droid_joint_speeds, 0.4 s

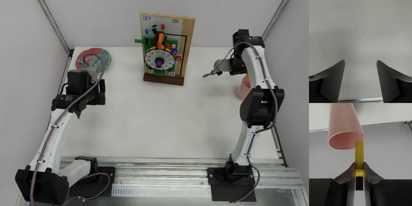R joints -2 118 117 -77 19 -97, 441 -405 201, 19 -32 -93, 98 7 18, 15. L joints -6 62 59 -43 -1 -1, 286 283 205, 70 -6 -71, -8 -100 0, 60. Camera -169 18 962, 49 2 -87, 1 -100 -1

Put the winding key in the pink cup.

[0.00, 0.00, 0.00, 0.01, 0.01, 0.01, 1.00, 0.00, 0.00, 0.00, 0.00, 0.00, 0.00, 0.34]
